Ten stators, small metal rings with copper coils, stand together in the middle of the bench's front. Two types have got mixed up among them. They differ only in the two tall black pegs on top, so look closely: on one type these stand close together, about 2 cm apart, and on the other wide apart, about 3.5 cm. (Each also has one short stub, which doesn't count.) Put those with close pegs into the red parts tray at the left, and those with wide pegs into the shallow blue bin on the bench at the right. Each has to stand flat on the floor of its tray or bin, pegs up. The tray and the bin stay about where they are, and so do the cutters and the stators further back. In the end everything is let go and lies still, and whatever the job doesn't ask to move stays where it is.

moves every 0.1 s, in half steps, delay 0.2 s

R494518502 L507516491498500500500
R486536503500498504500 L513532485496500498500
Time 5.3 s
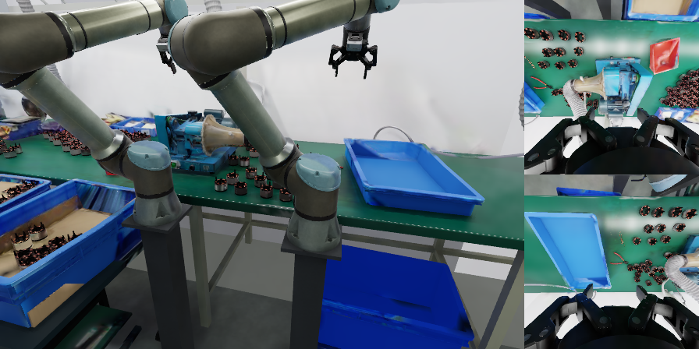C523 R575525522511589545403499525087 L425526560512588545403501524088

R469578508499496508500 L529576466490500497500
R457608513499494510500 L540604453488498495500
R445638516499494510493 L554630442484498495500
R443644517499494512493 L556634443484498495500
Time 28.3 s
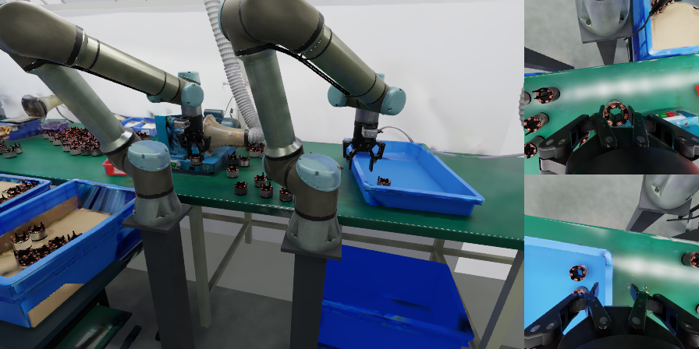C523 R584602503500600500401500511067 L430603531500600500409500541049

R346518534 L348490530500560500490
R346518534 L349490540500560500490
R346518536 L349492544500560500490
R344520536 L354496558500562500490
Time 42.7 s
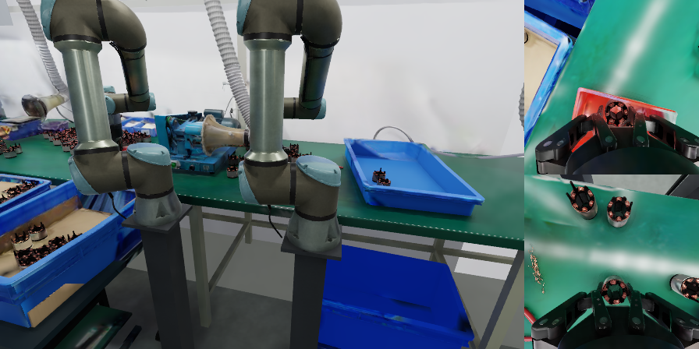C523 R510617541500600500401500511049 L340620566500600500476500597055

R500478502 L498424502
R500490502 L498448502
L500478500
L500488500
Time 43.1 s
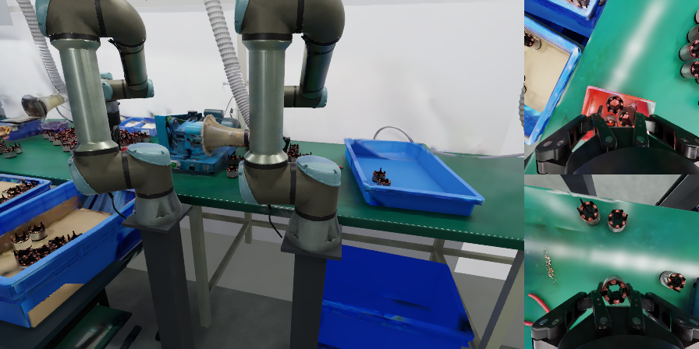C523 R510609542500600500401500511049 L340607566500600500476500597055

hold
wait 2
R516496495 L511498489500502500500
R531494488 L524498478498506498500
R574488470 L560498449498514496505
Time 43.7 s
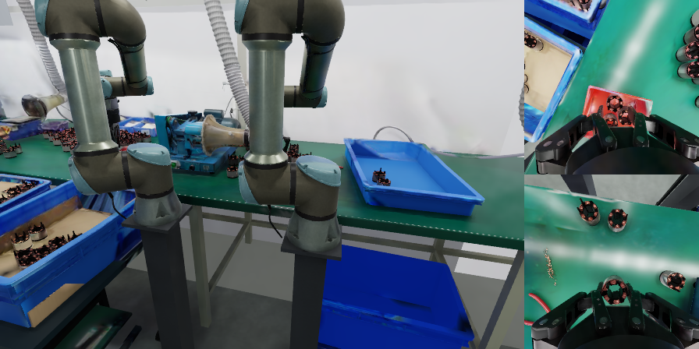C523 R510609542500600500401500511049 L340605566500600500476500597055

R603484458 L585498427497520492505
R630478448 L611498413497526492510
R636476445 L620498414497528492505
R640476443 L630498422497530492507
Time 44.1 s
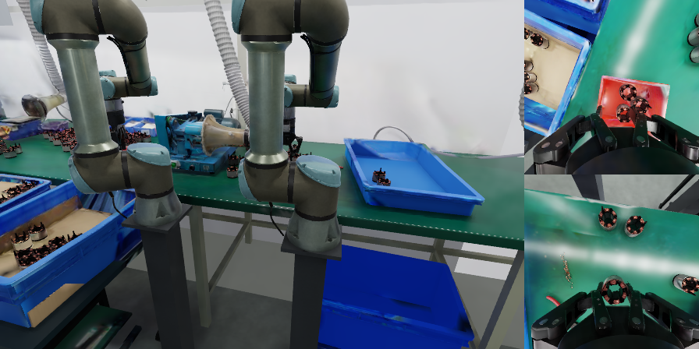C523 R525607536500600500401500511049 L351605556503600498485502599060

R640476443 L633500425497528490500
R638476443 L637502435495528490500
R640476443 L642504441495528492500
R640480443 L645504450495528492500
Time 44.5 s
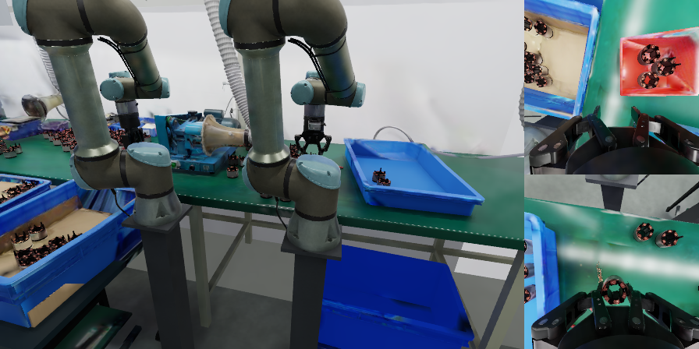C523 R551602526500600500401500511049 L375605541508600495504504600067

R640482443 L647504456497528492500
R640486445 L647504460497526490500
R642490445 L647506462497528492500
R642496445 L647506460495528492500
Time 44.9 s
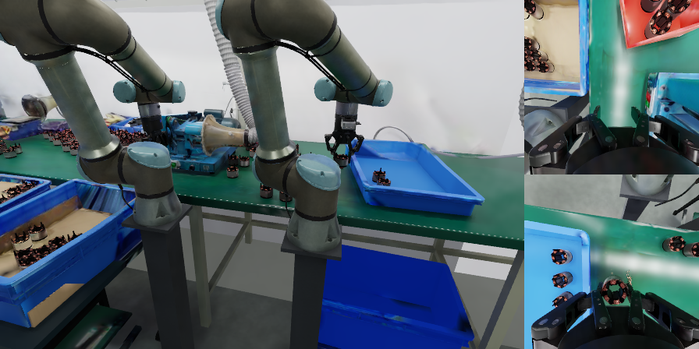C523 R577599515500600500401500511049 L402606532512599491522506597067

R644498444 L647506460495528492500
R642500445 L645506458495526490500
R644500444 L645508456497526490500
R638512447 L645508454497528492500
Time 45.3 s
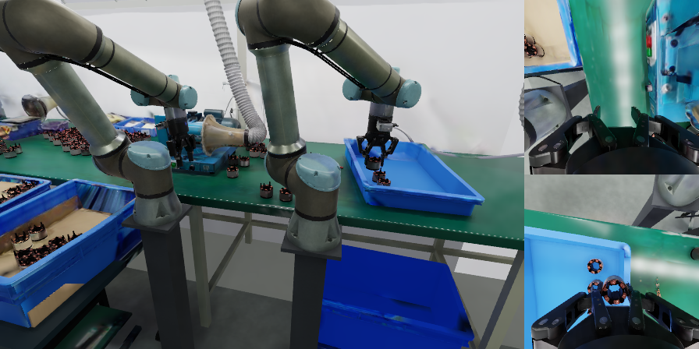C523 R603598504500600500401500511049 L429607525515598486539507592067

R634524449 L645508452497528492500
R592566465 L645508452495528492500
R555598480 L645508452495526492500
R516606495 L645508450495528492500
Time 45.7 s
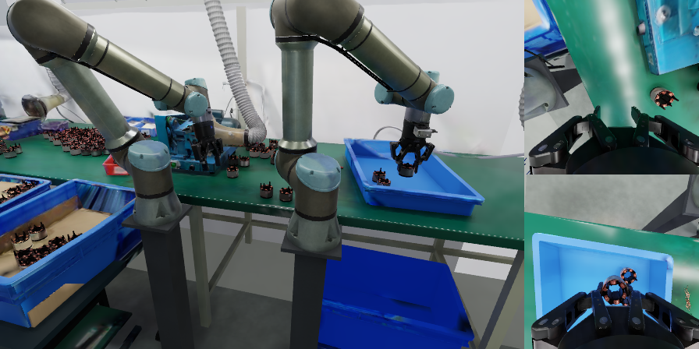C523 R628601495500600500401500511049 L456608517518597482555506583067

R506588498 L645508450497528492500
R498560500 L645508450497528490500
R498546500 L645508450497526492500
R500522500 L643508451495526492500
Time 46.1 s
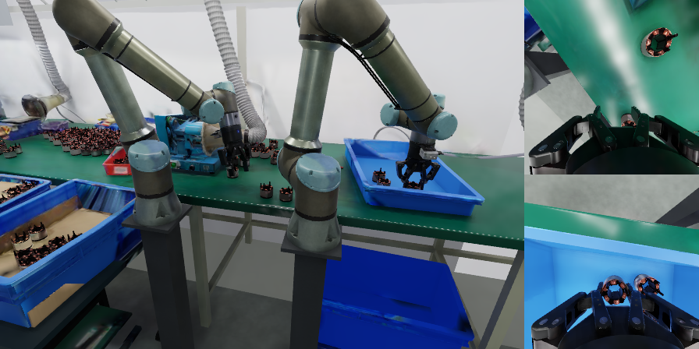C523 R633618493500600500401500511049 L482609508519595476569504572067

R500510500 L643508451495526492500
R500500502 L625508456495524492500
L605506462498520494500
L570504476500514496500
